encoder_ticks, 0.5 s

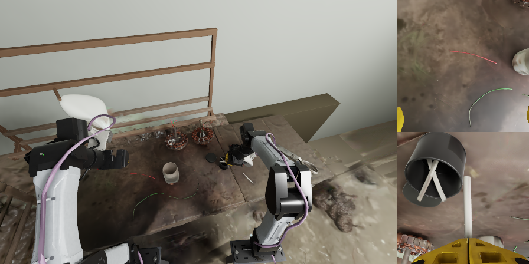R joints -1 103 79 -57 -26 97, 362 -180 108, 14 44 -89, -99 12 -9, 1. L joints 12 78 98 -82 6 11, 281 295 308, 49 1 -87, 0 -100 -1, 94. Camera -44 -8 817, 65 -4 -76, -7 -100 0
2040,3222,2946,1397,1747,3153,1,2188,2933,3168,1113,2111,2171,94

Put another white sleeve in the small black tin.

1972,3287,2959,1450,1522,3218,0,2188,2933,3168,1113,2111,2171,94
